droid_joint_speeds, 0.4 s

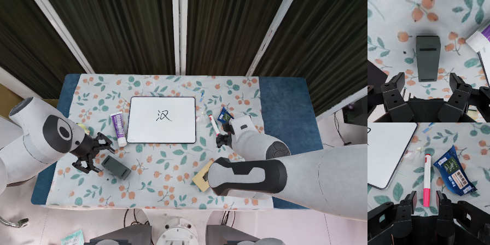R joints 121 -15 -115 -166 10 201 -76, 445 -183 91, 46 19 -87, 37 -93 0, 32. L joints 10 -2 3 -153 -23 130 -73, 339 270 98, -22 -36 -91, 85 -52 0, 70. Camera 181 -16 858, 38 0 -92, 1 -100 1

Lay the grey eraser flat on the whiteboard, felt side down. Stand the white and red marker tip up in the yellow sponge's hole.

[0.64, -0.16, -0.48, 0.17, 0.37, 0.12, -0.17, 0.62, -0.01, 0.12, -0.01, -0.01, -0.06, 0.12, 0.06, 0.18]
